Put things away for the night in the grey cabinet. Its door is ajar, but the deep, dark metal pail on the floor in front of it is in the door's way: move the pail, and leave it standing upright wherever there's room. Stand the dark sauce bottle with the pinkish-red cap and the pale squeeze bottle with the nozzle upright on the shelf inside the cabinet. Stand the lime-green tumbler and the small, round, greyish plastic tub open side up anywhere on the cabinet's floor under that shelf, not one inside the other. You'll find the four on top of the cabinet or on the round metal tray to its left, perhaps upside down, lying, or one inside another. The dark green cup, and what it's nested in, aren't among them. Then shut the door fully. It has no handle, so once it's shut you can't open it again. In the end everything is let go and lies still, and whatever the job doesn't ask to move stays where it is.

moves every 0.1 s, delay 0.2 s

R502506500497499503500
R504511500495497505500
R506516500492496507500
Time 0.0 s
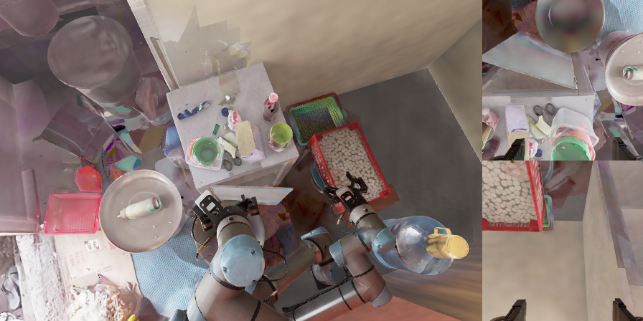C574 R594772314476554581405503470087 L492701279486588545404500471088

R507519499491496509500
R507521498490496509500
R507522497489496510500
R507523497489496510500
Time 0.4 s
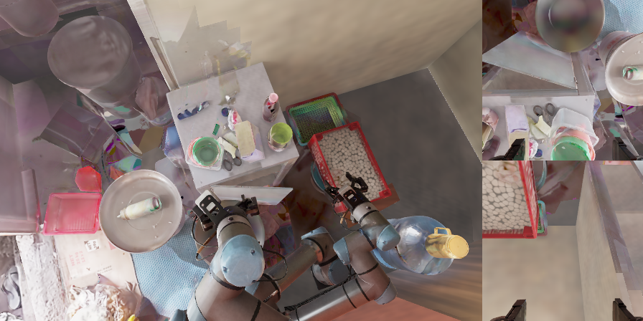C574 R595776314471557577406496467087 L492701279486588545404500471088

R506519497491497508500
R504519496491497508494
R503519495490497508494
R502521494490497508494
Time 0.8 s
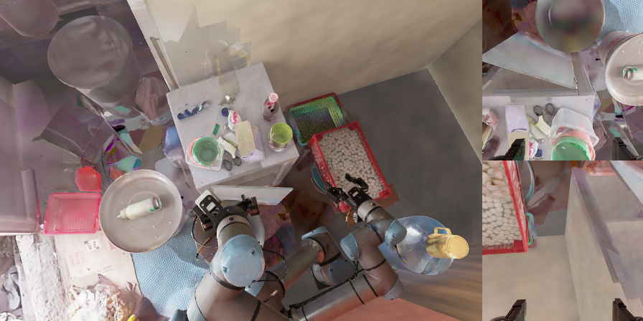C574 R596781313464561571407486465087 L492701279486588545404500471088

R502522493489497508490
R501522493489497508500
R501522492489497508500
R500522492489497508500
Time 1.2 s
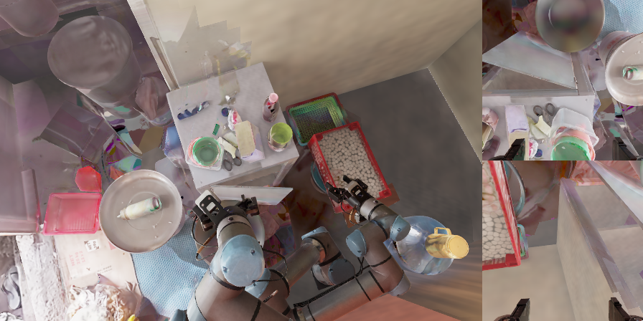C574 R597786312458564565409477464081 L492701279486588545404500471088

R499523491490497508500
R499523491490497507500
R499523490489497507500
R499520492491498506500
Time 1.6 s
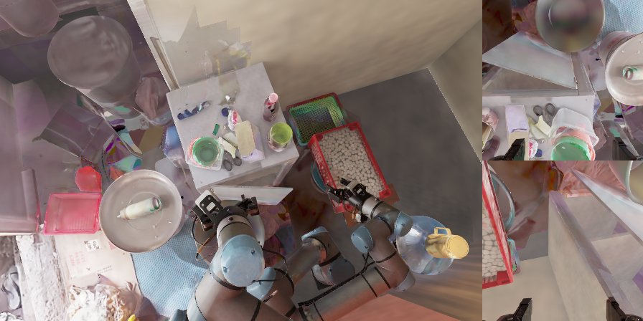C574 R597791310453566558412468465077 L492701279486588545404500471088

R498519491491498506500
R497520491491498506500
R497521490490498507500
R496522490489498507500
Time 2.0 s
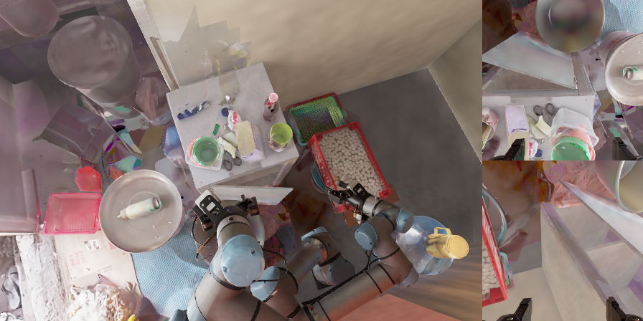C574 R597796308448568552414461466077 L492701279486588545404500471088

R496523490489498507500
R497519491491498506500
R496519491491498506495
R496520491490498506495
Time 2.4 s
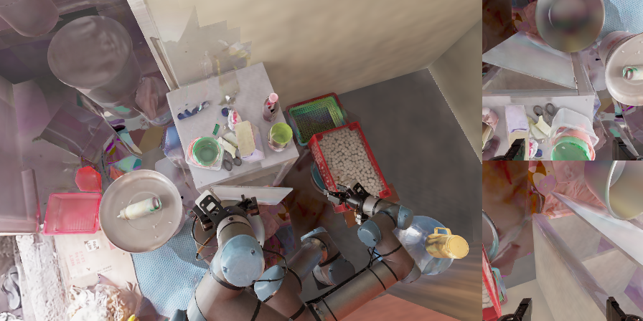C574 R596801306443569545418453468077 L492701279486588545404500471088

R495521490490498506495
R495522489489498506490
R495522489489497506500
R495519490490498506500
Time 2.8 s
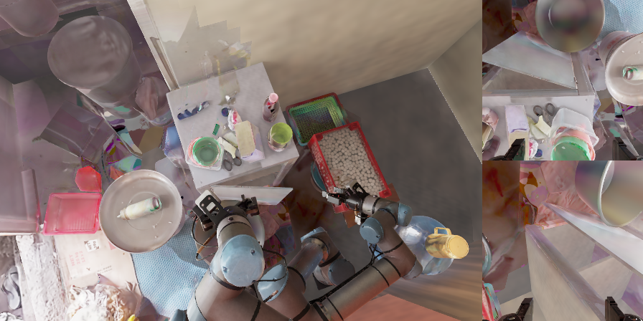C574 R596806304439569539420447470073 L492701279486588545404500471088

R495519490490498505500
R494519490490498505500
R494521490489498505500
R494522490489497506500
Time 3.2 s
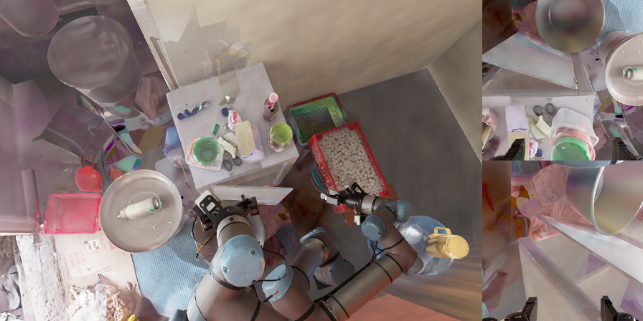C574 R594811301436569532424441474067 L492701279486588545404500471088

R494522490489497506500
R495520491490498505500
R494519491490498504500
R493519490490498504500
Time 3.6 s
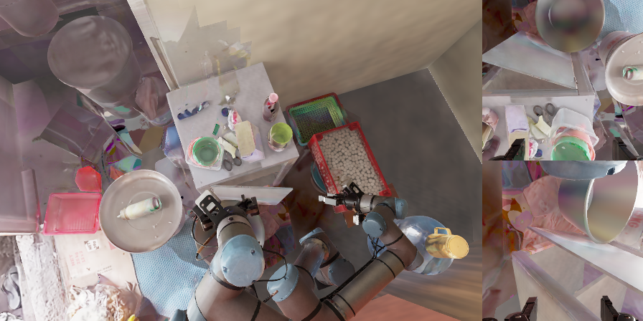C574 R593816299432569524427435478067 L492701279486588545404500471088

R493520490490498504500
R492521489490498504500
R492521489489497504500
R492520490490497503500
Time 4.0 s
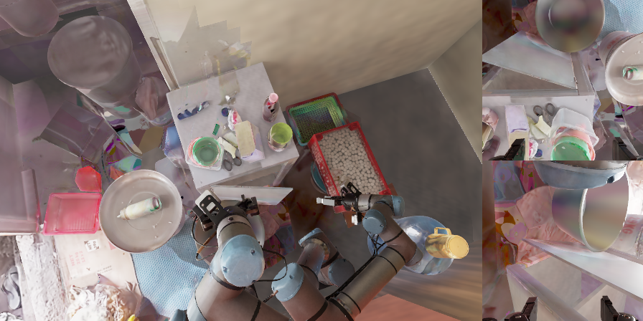C574 R591820297429568518430431482067 L492701279486588545404500471088

R492520490490497503500
R491520490490498502500
R490520490489498502500
R490520489489498502500
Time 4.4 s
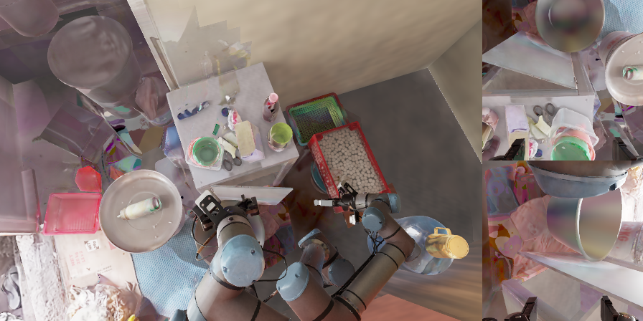C574 R589825294426567510432427487067 L492701279486588545404500471088

R489521489489498502500
R489521489489498502500
R491517491491498502500
R491516491492498501493
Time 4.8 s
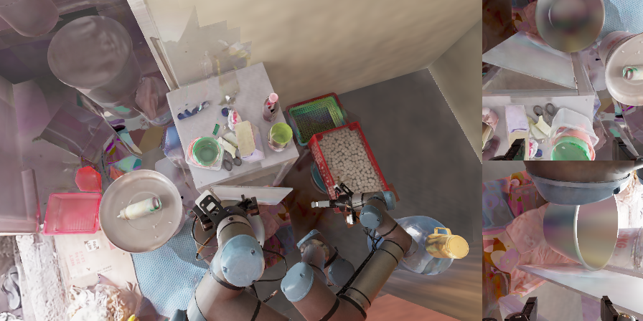C574 R587830292425566503434425492067 L492701279486588545404500471088

R490516491492498501493
R489517490491498500493
R488518489491498500490
R488518489490498500500
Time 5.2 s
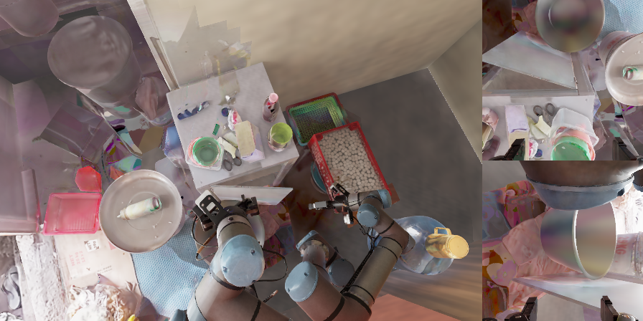C574 R584834289424565497435424497065 L492701279486588545404500471088

R487518489490498500500
R487518489490498500500
R487518488491498499500
R486518488491499499500
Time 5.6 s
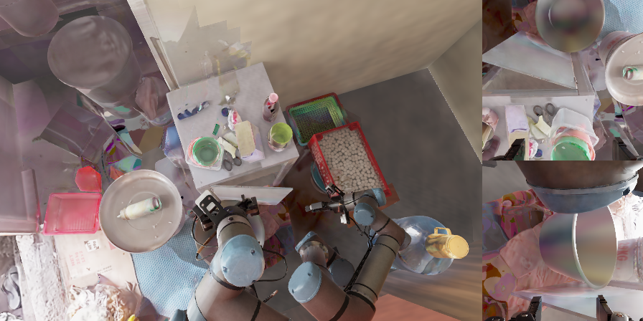C574 R582837287424564491435424501059 L492701279486588545404500471088

R486517488491499498500
R486517488491499498500
R486517488491498498500
R486517488492498498500
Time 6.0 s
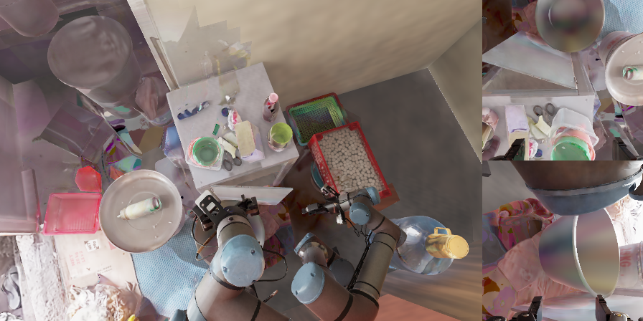C574 R578842284424564485435424507057 L492701279486588545404500471088

R485517488492498498500
R486515489492499498500
R486515488492499498500
R486515488493499498500
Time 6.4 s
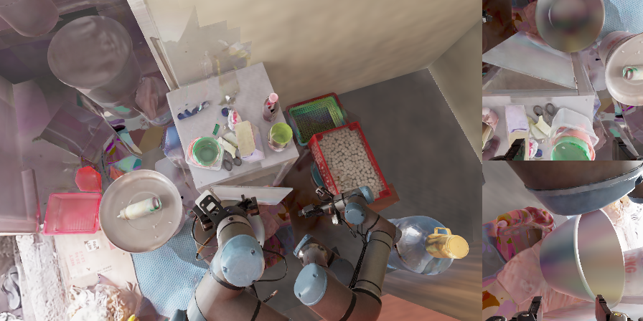C574 R575845282425563480434426511057 L492701279486588545404500471088

R486515488493499497500
R485515487493499497500
R485515487493499497500
R485515487492499497500
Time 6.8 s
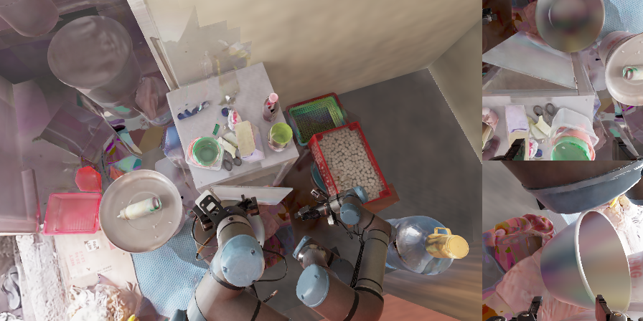C574 R571849278427563475432428515057 L492701279486588545404500471088

R485515487492499497500
R485515487492499497500
R488511490494499497500
R488511490495499497500
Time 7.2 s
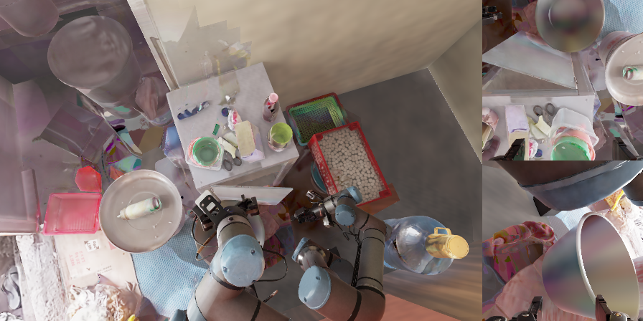C574 R567853275428563470431431519057 L492701279486588545404500471088

R487510489495499497500
R486511488495499496500
R484511487495499496500
R483512487495499496500
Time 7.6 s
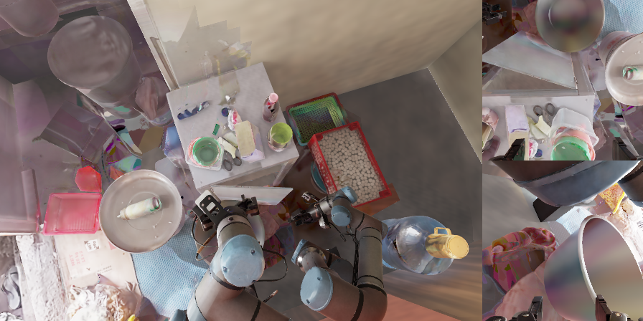C574 R564856273430563466429433522057 L492701279486588545404500471088

R483512487494499496500
R483512487494499496500
R483512487494499496500
R487509490496500496500
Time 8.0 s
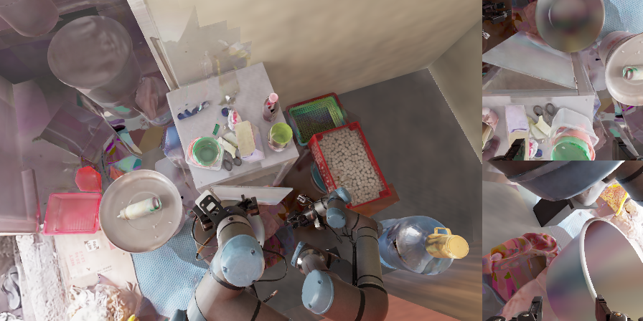C574 R560858269433564463427437525057 L492701279486588545404500471088

R486508490496500496500
R485507489497500496500
R484508489497499495500
R482508488497499495500
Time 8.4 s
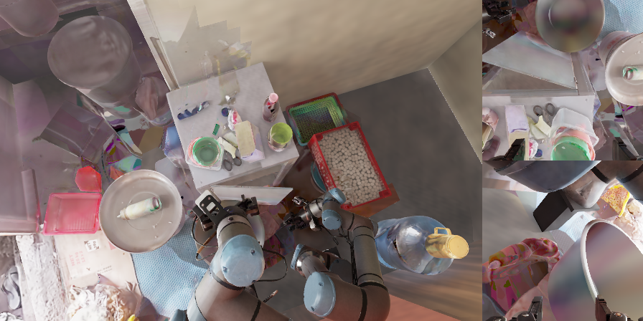C574 R557860267435564460425440527057 L492701279486588545404500471088

R481508487497499494500
R481508487497499494500
R481508487497499494500
R483507488497499495500
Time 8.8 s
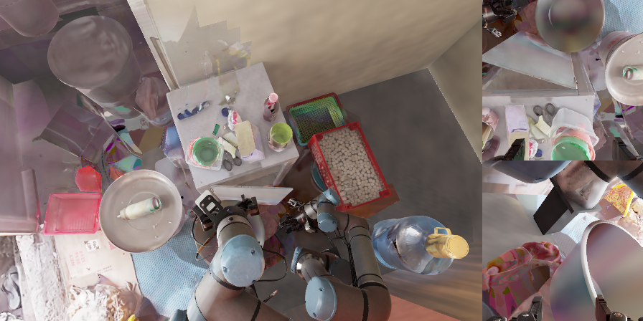C574 R553862264438566457422444528057 L492701279486588545404500471088

R482506488498499495500
R482504489498499494500
R481503489499499494500
R482502490500499494500
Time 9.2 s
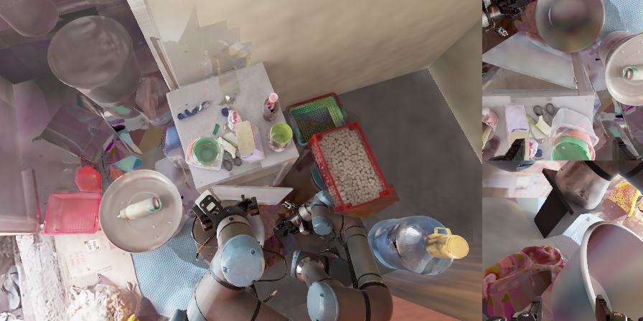C574 R548864261441568455419449528057 L492701279486588545404500471088

R483502491500499494500
R484501492500498495500
R485501493500498495500
R487501494500499496500
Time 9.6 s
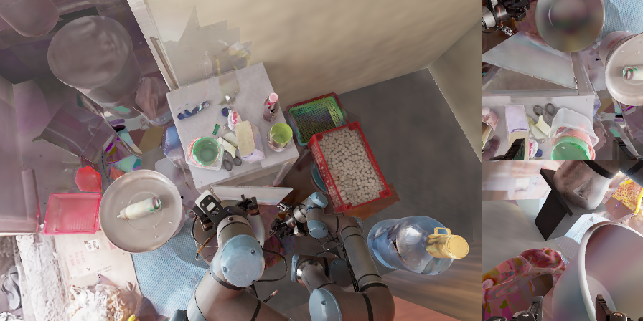C574 R544865258445570454416453528057 L492701279486588545404500471088

R488501495500499496500
R490500496501499496500
R490499497501499497500
R491499498501499497500
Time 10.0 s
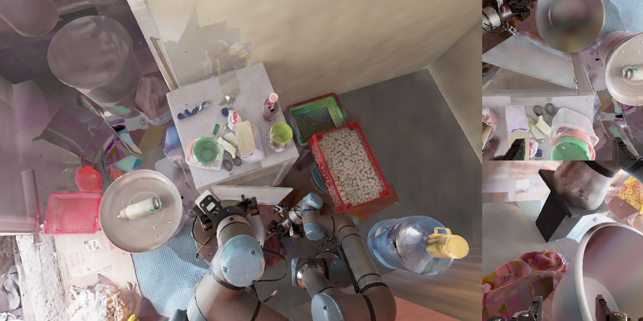C574 R541865256448572453414456527057 L492701279486588545404500471088

R492498499501499497500
R492498499
R493499499
R494499499501499498500
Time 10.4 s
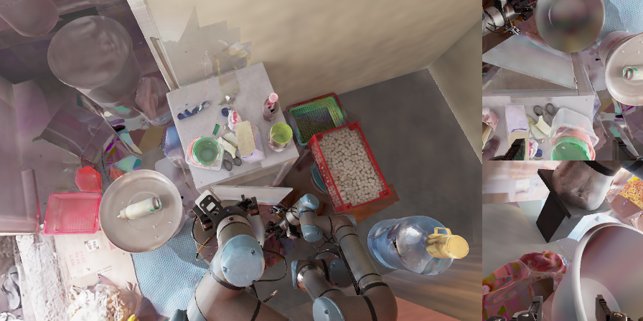C574 R539865255451573453413458526057 L492701279486588545404500471088

R494499499
R495499500
R495499500501499498500
R496499500
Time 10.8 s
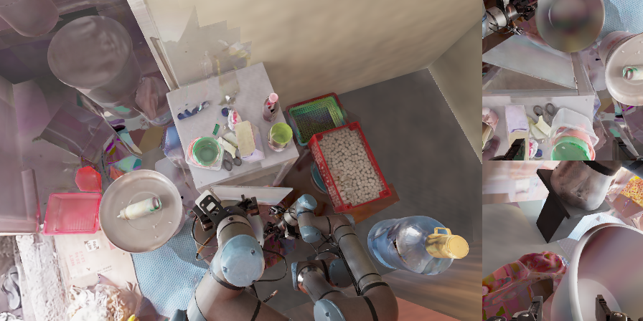C574 R537865254452574453412460526057 L492701279486588545404500471088

R496499500
R496499500
R496499500501500498500
R496499500
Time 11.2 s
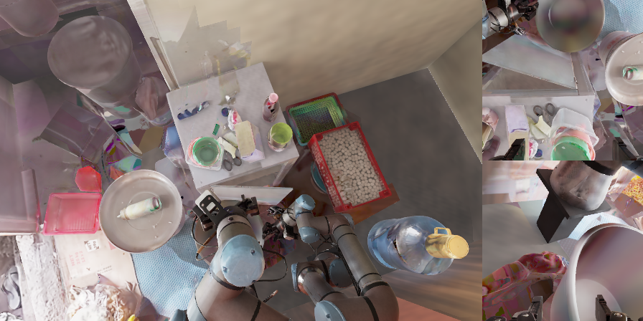C574 R536864254453575453411461525057 L492701279486588545404500471088

R496499500
R496499500
R496499500501499499500
R497499501
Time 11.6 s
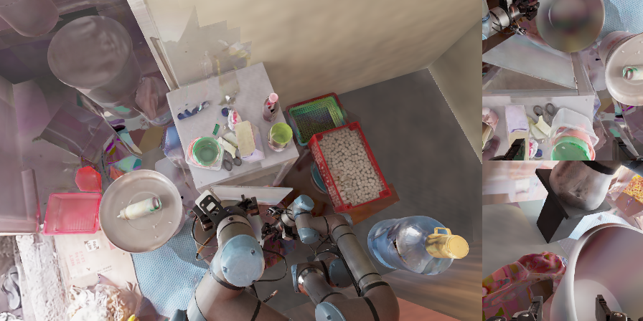C574 R535864254454576453411462525057 L492701279486588545404500471088

R497499501
R498499501
hold
hold
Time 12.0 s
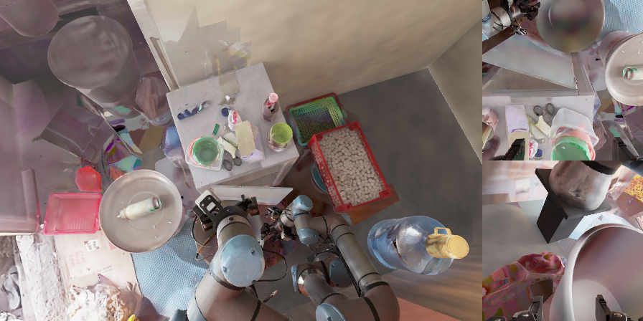C574 R534864253455576453411462524057 L492701279486588545404500471088

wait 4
R498505497
R495510495
R492514492
R490517489
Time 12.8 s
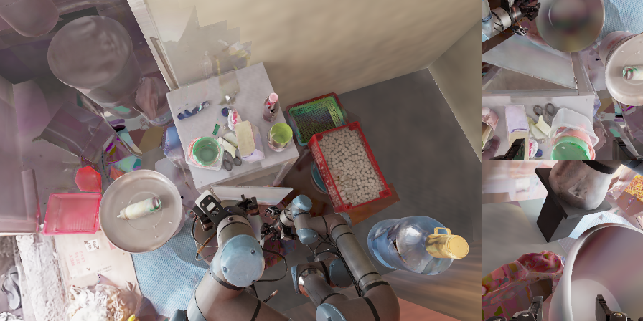C574 R534864254456577454410462524057 L492701279486588545404500471088

R491516489
R491516489
R490517488
R490518488
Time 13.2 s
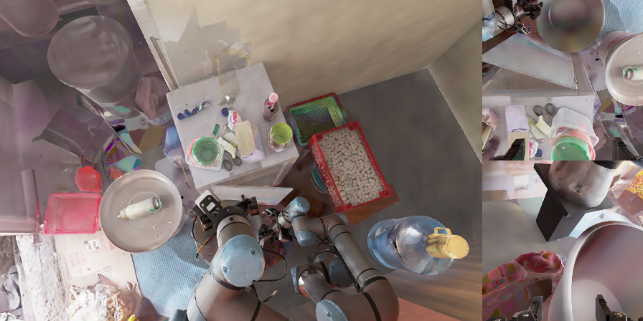C574 R532868252456577454410462523057 L492701279486588545404500471088

R489519487
R489519487
R489518488
R490517488
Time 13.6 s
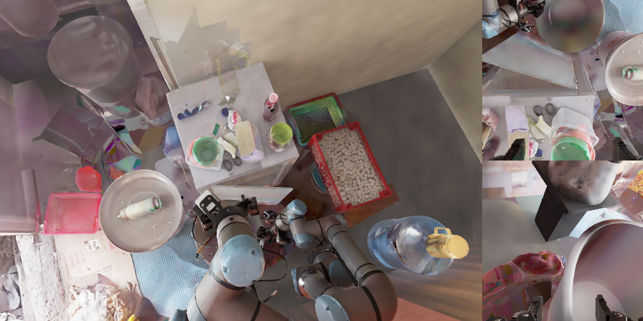C574 R530872250456577454410462523057 L492701279486588545404500471088

R492513491
R493512491
R493511492
R494511492
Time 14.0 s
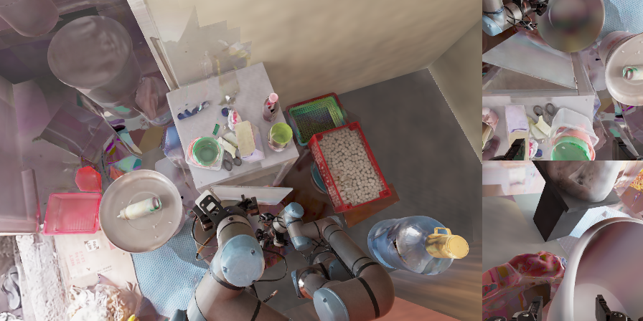C574 R527876247456577454410462523057 L492701279486588545404500471088

R494509493
R495508493
R497506495
R498504496
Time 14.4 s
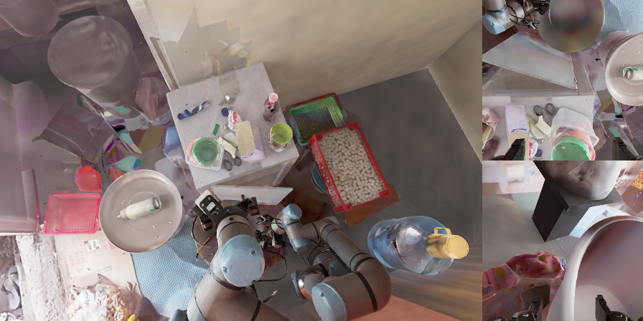C574 R526878246456577454410462523057 L492701279486588545404500471088

R499502497500500500460
R500501498500500500460
R500501498500500500460
R500501498
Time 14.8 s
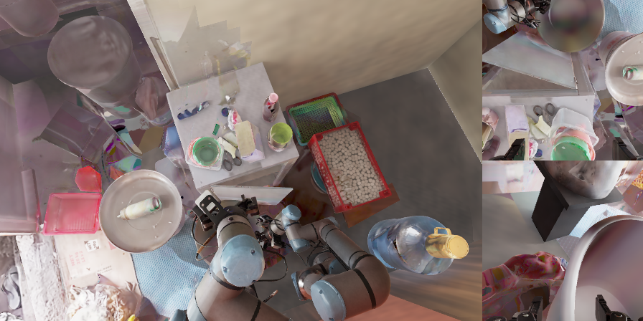C574 R525879245456577454410462523057 L492701279486588545404500471088

R500500498500500500460
R500500499500500500467
R500500499500500500482
R500500500500500500483
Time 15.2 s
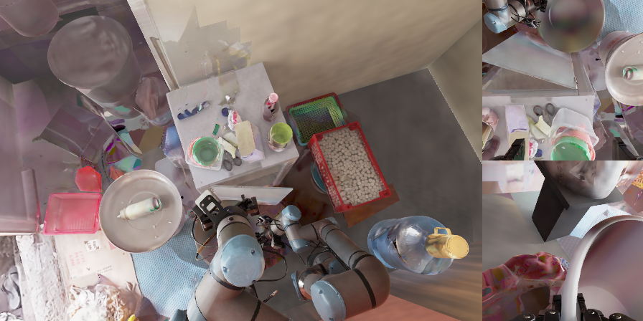C574 R525879245456577454410462523017 L492701279486588545404500471088

R500500500500500500484
R500500500500500500484
R500500500500500500484
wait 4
R501494498
R501488497
R501488496
R502485495
